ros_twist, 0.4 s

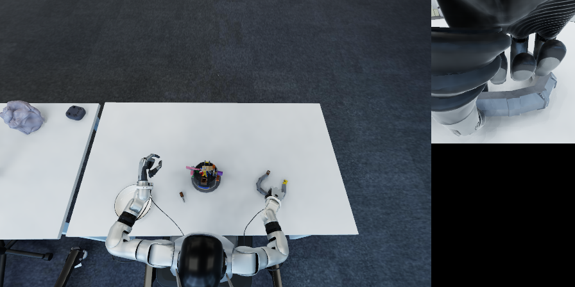R 317 -294 11, 22 44 -87, 88 -47 -1, 19, tips -40 76 128, -38 109 127, -32 75 77, -47 78 73, -57 81 60. L 352 222 278, 59 -81 3, 68 52 52, 12, tips 15 83 128, 12 109 127, 14 81 76, 29 84 75, 42 84 66. Camera -6 -28 1121, 48 2 -88, 8 -100 2

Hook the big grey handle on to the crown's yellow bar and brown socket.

right_twist: {linear: {x: 0.002, y: 0.005, z: 0.065}, angular: {x: 0.00, y: 0.00, z: 0.00}}
right_gripper: {position: 0.000}
right_thumb: {thumb_x: 0.000, thumb_y: 0.000, thumb_z: 0.000}
right_index: {index_x: 0.000, index_y: 0.000, index_z: 0.000}
right_middle: {middle_x: 0.000, middle_y: 0.000, middle_z: 0.000}
right_ring: {ring_x: 0.000, ring_y: 0.000, ring_z: 0.000}
right_little: {little_x: 0.000, little_y: 0.000, little_z: 0.000}
left_twist: {linear: {x: 0.000, y: 0.000, z: 0.000}, angular: {x: 0.00, y: 0.00, z: 0.00}}
left_gripper: {position: 0.016}
left_thumb: {thumb_x: 0.000, thumb_y: 0.000, thumb_z: 0.000}
left_index: {index_x: 0.000, index_y: 0.000, index_z: 0.000}
left_middle: {middle_x: 0.000, middle_y: 0.000, middle_z: 0.000}
left_ring: {ring_x: 0.000, ring_y: 0.000, ring_z: 0.000}
left_little: {little_x: 0.000, little_y: 0.000, little_z: 0.000}
